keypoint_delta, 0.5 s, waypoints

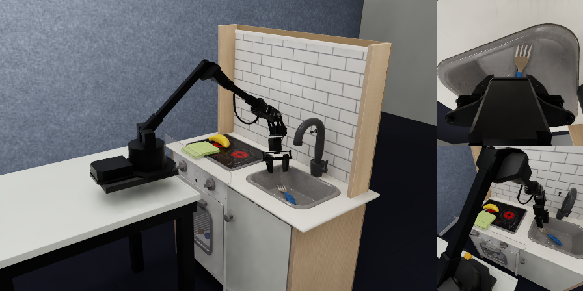R 192 540 1149, 7 91 -41, 97 3 23, 43. Camera 563, 0 37 93, 100 0 0

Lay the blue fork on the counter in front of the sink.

R529532452492494492503491480
